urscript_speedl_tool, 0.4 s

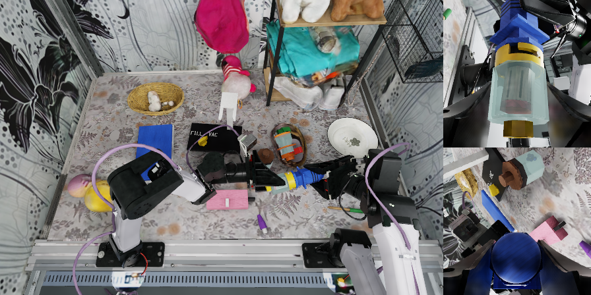R 229 686 309, -38 63 68, 21 77 -60, 42. L 138 690 284, 100 -9 2, -9 -98 -16, 49. Camera 852, -3 86 50, 100 3 0

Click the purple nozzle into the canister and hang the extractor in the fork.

speedl(in_tool([-0.001, -0.003, 0.002, 0.14, 0.00, -0.06]), a=5) # right
rq_move(255) # right
speedl(in_tool([-0.001, -0.001, 0.002, -0.03, 0.01, -0.11]), a=5) # left
rq_move(239) # left
